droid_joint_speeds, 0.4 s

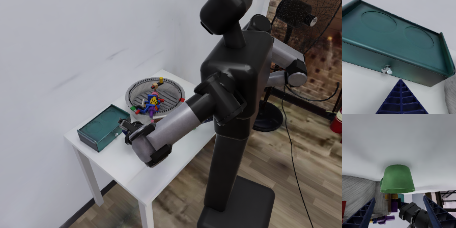R joints 52 -21 18 -134 -51 34 25, 149 -89 67, 53 48 -70, -68 73 -1, 79. L joints -46 54 -91 -102 -35 59 -51, 455 166 60, 89 -15 -42, 1 -94 35, 0. Camera -151 858 1044, 31 -65 -70, -90 -44 1

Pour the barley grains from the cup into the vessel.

[-0.15, 0.14, 0.01, 0.11, 0.14, 0.10, 0.08, 0.24, 0.00, 0.00, 0.00, 0.00, 0.00, 0.00, 0.00, 1.00]
